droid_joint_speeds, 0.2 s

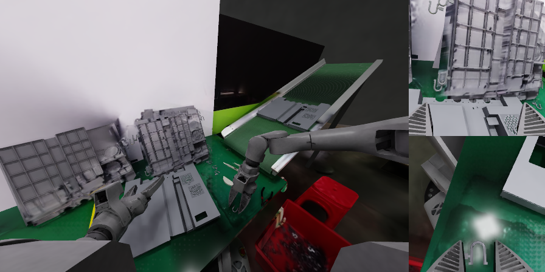R joints 22 -61 -117 -118 8 -1 65, 190 -135 27, -24 20 -95, 64 77 0, 40. L joints 141 -18 -10 -166 -18 32 -10, 212 260 169, 92 0 -39, 14 -94 32, 119. Base. Camera -119 24 603, 87 -1 -50, 0 -100 2

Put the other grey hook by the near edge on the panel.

[0.03, 0.03, -0.03, -0.04, 0.00, -0.06, -0.05, 0.65, 0.00, 0.00, 0.00, 0.00, 0.00, 0.00, 0.00, 0.01, 0.000, 0.000, 0.00]
